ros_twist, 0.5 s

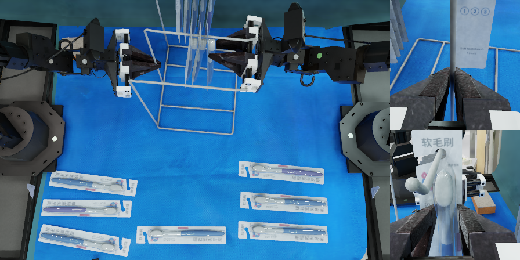R 137 -19 230, 8 100 5, 100 -8 -2, 18. L 153 113 135, 7 -98 -17, -100 -7 -2, 2. Camera -162 28 768, 24 -1 -97, 0 -100 1

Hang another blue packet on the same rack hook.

right_twist: {linear: {x: 0.000, y: -0.015, z: 0.000}, angular: {x: -0.02, y: 0.00, z: 0.00}}
right_gripper: {position: 0.033}
left_twist: {linear: {x: 0.000, y: 0.000, z: 0.000}, angular: {x: 0.00, y: 0.00, z: 0.00}}
left_gripper: {position: 0.000}
